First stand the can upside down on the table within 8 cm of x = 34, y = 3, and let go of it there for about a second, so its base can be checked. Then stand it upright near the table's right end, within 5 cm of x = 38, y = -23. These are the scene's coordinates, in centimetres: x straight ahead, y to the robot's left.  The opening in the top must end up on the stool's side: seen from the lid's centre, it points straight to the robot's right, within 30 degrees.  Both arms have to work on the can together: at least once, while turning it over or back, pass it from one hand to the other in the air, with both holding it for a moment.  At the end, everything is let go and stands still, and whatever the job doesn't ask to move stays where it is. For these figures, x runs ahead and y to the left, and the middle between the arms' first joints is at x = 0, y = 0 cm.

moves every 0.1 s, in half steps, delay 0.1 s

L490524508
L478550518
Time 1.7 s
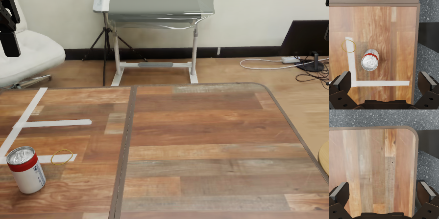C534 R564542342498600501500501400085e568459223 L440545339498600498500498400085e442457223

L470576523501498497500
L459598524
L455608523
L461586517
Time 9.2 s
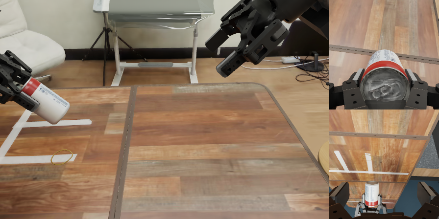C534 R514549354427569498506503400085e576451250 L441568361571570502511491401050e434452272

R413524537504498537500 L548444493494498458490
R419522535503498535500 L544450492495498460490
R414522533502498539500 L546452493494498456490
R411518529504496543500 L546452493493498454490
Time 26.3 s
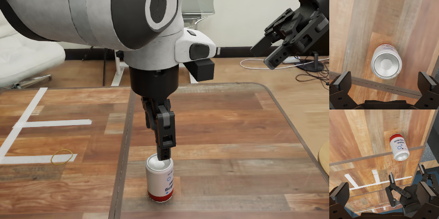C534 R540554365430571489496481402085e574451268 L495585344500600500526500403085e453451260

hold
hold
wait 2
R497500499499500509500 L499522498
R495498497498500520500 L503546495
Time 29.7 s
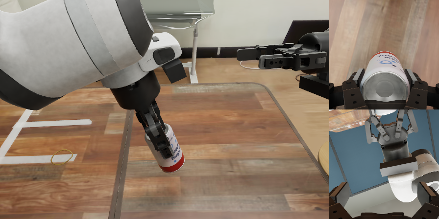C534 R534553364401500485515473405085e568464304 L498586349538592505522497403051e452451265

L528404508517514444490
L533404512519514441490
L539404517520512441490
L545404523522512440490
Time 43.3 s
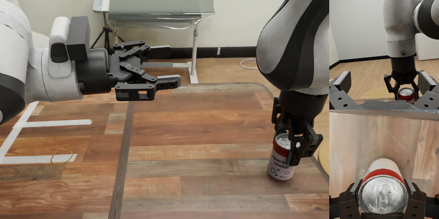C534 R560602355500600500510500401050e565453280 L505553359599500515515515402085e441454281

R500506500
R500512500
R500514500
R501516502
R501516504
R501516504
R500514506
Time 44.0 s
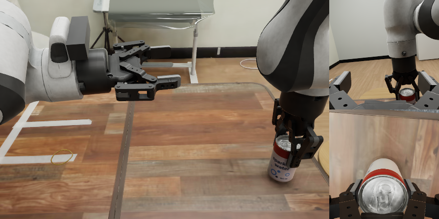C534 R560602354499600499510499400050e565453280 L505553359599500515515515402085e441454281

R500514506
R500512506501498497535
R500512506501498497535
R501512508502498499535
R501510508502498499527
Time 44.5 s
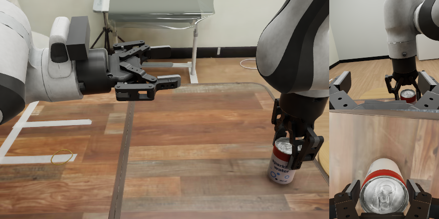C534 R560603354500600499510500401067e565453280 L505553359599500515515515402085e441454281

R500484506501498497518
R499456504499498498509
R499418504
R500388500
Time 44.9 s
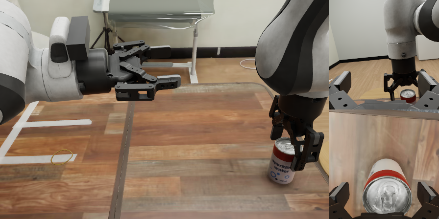C534 R560601355500600500511500401085e565453278 L505553359599500515515515402085e441454281

R503382497
R506390492
R508422487
R510452484
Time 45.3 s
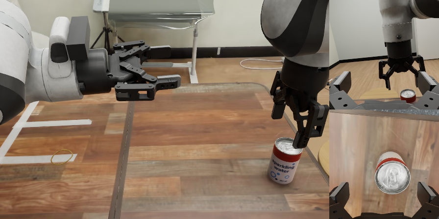C534 R559588357499600501511501401085e568451268 L505553359599500515515515402085e441454281

R511476484
R511488484
R511492484
R509490489
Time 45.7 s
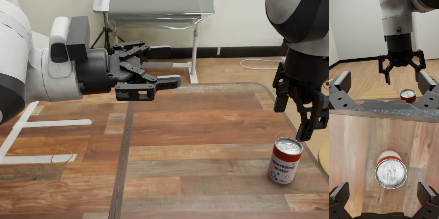C534 R559586356500600500511500401085e569450264 L505553359599500515515515402085e441454281

R506490492
R503492495
R499496498
hold
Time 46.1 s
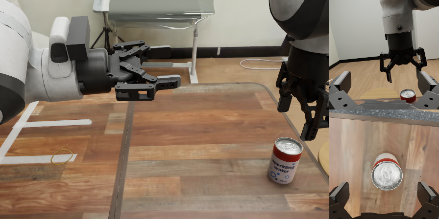C534 R560584355501600499511499401085e569450263 L505553359599500515515515402085e441454281

hold
R499504498
hold
hold
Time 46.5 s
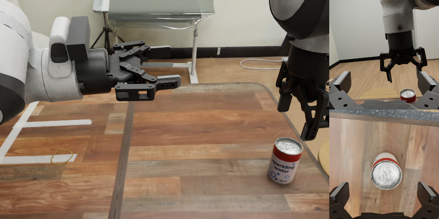C534 R560584355501600499511499401085e569450262 L505553359599500515515515402085e441454281

hold
hold
hold
hold
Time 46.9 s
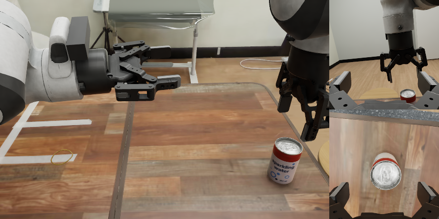C534 R560584355501600499511499401085e569450262 L505553359599500515515515402085e441454281

hold
hold
hold
hold
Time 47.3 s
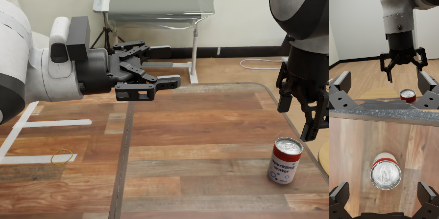C534 R560584355501600499511499401085e569450262 L505553359599500515515515402085e441454281

hold
hold
hold
hold
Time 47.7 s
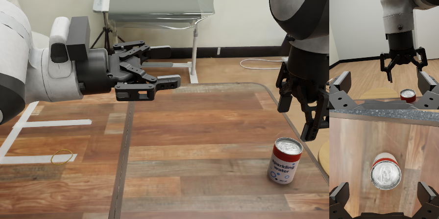C534 R560584355501600499511499401085e569450262 L505553359599500515515515402085e441454281

done
